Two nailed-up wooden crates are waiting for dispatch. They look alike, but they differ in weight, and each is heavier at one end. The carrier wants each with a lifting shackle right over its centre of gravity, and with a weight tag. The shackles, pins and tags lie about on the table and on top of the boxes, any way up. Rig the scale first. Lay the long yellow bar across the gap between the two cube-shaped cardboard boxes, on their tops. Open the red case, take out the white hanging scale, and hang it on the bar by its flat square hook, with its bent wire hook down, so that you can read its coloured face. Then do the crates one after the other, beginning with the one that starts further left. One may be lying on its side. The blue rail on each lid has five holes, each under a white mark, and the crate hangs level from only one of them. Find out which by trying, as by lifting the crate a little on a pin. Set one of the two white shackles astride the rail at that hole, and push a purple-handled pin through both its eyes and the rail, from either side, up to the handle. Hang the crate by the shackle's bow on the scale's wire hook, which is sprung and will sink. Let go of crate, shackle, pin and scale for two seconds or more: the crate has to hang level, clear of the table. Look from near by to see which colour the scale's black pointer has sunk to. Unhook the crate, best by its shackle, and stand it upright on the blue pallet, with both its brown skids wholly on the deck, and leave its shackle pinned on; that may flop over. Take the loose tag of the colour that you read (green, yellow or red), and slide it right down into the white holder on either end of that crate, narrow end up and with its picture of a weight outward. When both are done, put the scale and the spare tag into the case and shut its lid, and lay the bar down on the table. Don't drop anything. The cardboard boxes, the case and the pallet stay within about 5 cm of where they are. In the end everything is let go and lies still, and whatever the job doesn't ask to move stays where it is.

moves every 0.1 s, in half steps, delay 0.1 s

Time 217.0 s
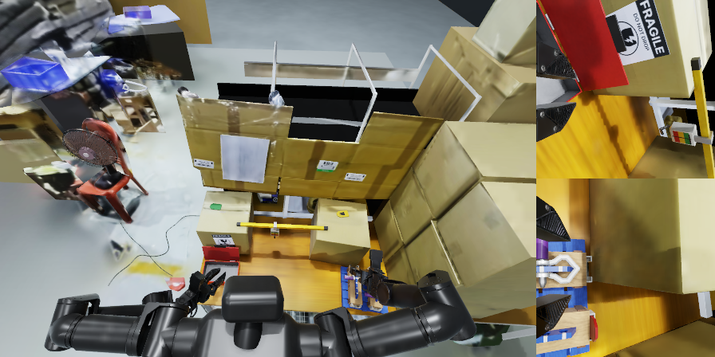C550 R613794353508586550598502481060e612662283 L448787349546553571584501445027e356699282

R501448494
R501482496
R497502494
R497504494
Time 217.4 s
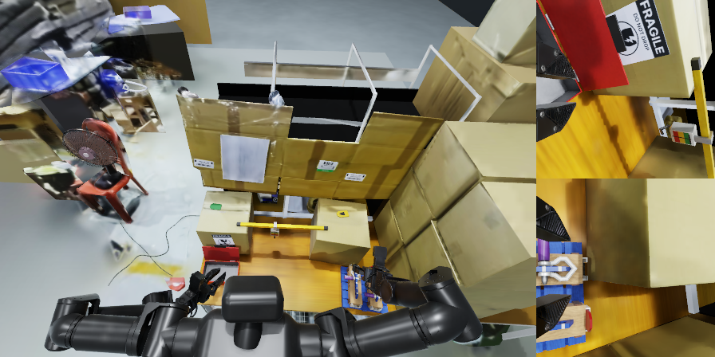C550 R614786352508586551598502481060e608653281 L448787349546553571584501445027e356699282

R497504494
R497504494
R497504494
R499504494
R499502496
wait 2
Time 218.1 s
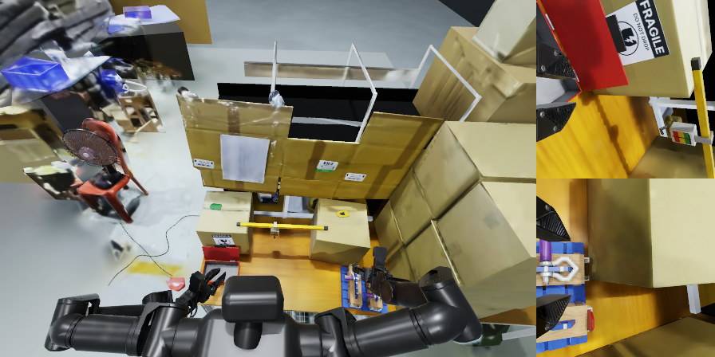C550 R614786352508586551598502481060e606652282 L448787349546553571584501445027e356699282

hold
R491464508488482490491
R487426517478464480491
R485406543479454473493
R485416543477452474500
R485432550475452474500
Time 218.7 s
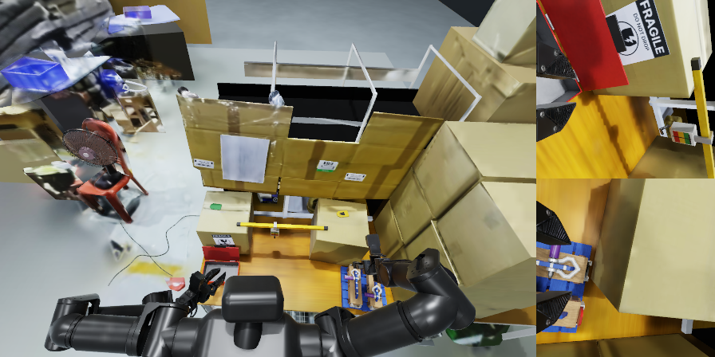C550 R610774354508592539599489506052e596640287 L448787349546553571584501445027e356699282

R485440553475454474500
R482452558475452474500
R480460560477452474500
R479470563477454476500
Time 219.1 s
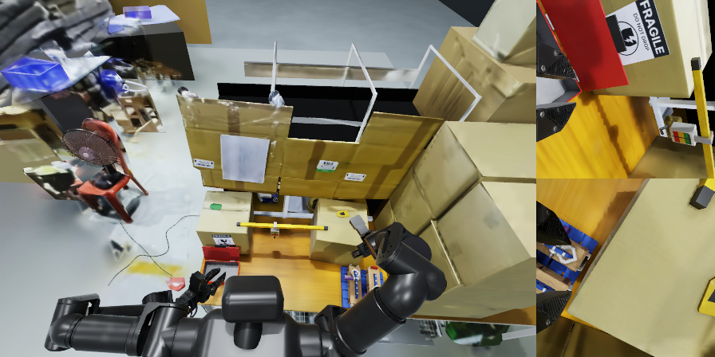C550 R607762364514596525588476541052e580633298 L448787349546553571584501445027e356699282

R479476565475454476500e450510558
R482480568475452474500e459520556
R477484573477452476500
R475490574477454476500
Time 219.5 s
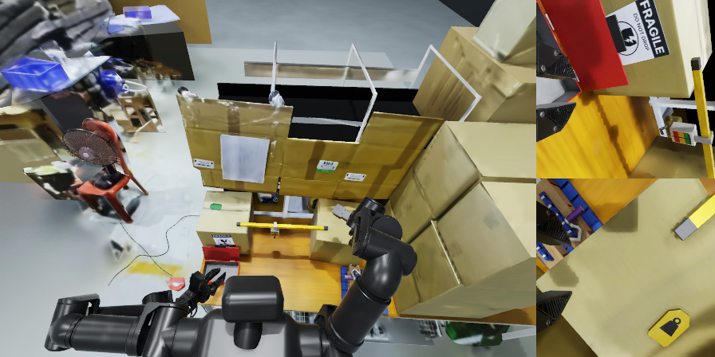C550 R604757376524596515564473572052e570634310 L448787349546553571584501445027e356699282

R479492573477454476500e469534554
R477496573477454476500e484540548
R475500576478456478500
R473502576477454476500
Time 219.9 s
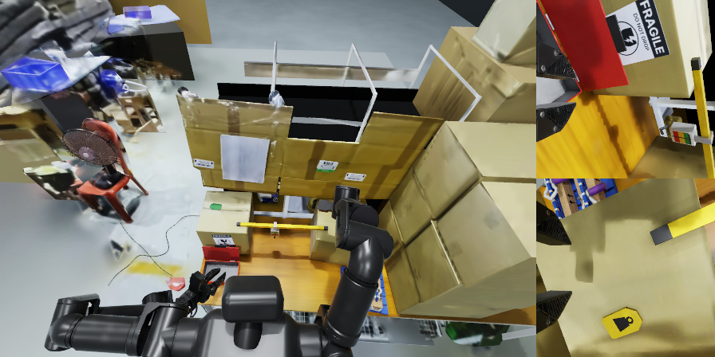C550 R601754391538592509532478592052e563641320 L448787349546553571584501445027e356699282

R477502577477452476500e480550546
R481504573477456476500e497552539
R478508569480460479500
R478508559483466483500
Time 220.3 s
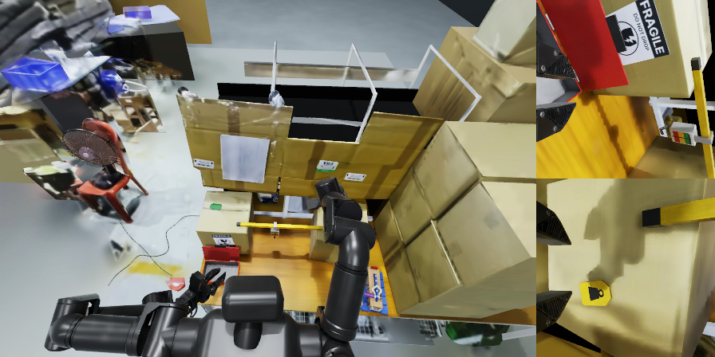C550 R598753405551585509498491600052e558649328 L448787349546553571584501445027e356699282

R483504550485470486500
R495504527492484491500e512526512
R499504508e521514504
R494508499
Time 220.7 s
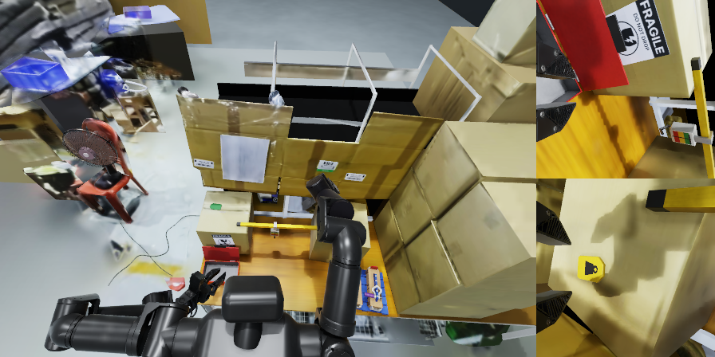C550 R596753414557581511481500598052e556655333 L448787349546553571584501445027e356699282

R496504499
hold
hold
R504522501498510500500
R511542504498520502500
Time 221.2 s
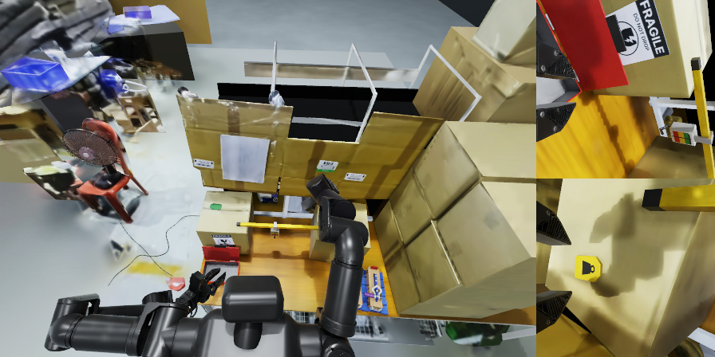C550 R595754414557582510482500598052e557657333 L448787349546553571584501445027e356699282

R509548504498514502500e520554521
R507540503e526540511
R502536500
R502532500
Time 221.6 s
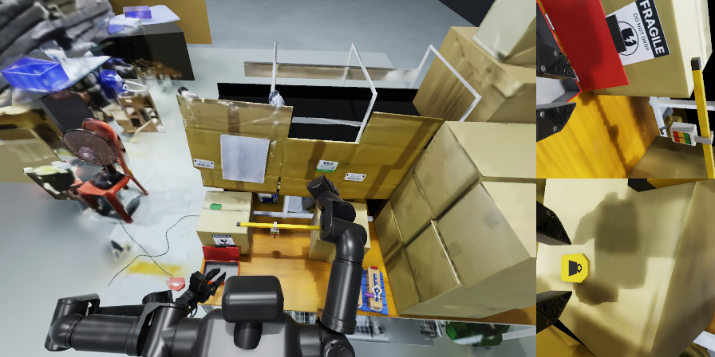C550 R597761414557582505490501599052e560665336 L448787349546553571584501445027e356699282

R502520502
R502508502e513512502
R500500502502502500460e512506500
R498504498500502502460
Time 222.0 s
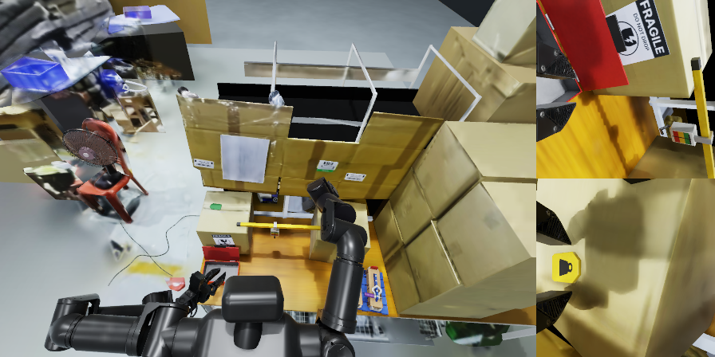C550 R598764414557582505490500599048e561667337 L448787349546553571584501445027e356699282

R496506499500500500460
R498504498498500500466
R498504498498500500466
R498504498500500500466
